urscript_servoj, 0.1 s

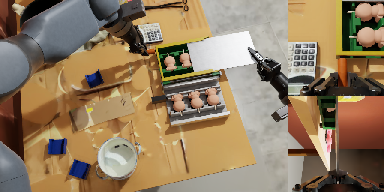R joints -35 35 -17 70 -40 25 31, 635 -288 43, 82 57 0, 0 0 100, 3. L joints 132 76 -67 -59 -81 20 49, 632 59 34, 6 -33 -94, -98 -19 0, 17. Camera 158 -8 868, 35 8 -93, 3 -100 -7
servoj([-0.6186, 0.6094, -0.3041, 1.2290, -0.7000, 0.4285, 0.5331]) # right
rq_move(247) # right
servoj([2.3021, 1.3221, -1.1754, -1.0219, -1.4069, 0.3448, 0.8566]) # left
rq_move(213) # left

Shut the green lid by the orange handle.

servoj([-0.6373, 0.6156, -0.3091, 1.2997, -0.6948, 0.3700, 0.5047]) # right
rq_move(255) # right
rq_move(255) # left
